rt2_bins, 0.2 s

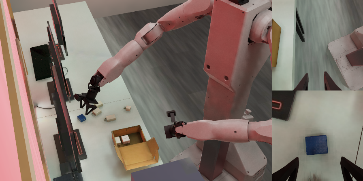R 621 -551 62, 49 -7 -87, -12 -99 1, 64. L 387 -53 132, -28 -60 -75, -91 41 1, 23. Base. Head -44 60. Camera 1360 852 1548, -48 -59 -65, -78 63 0

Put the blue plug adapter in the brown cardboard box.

0 129 129 127 128 128 128 70 128 128 128 128 128 128 186 128 128 128 128 128
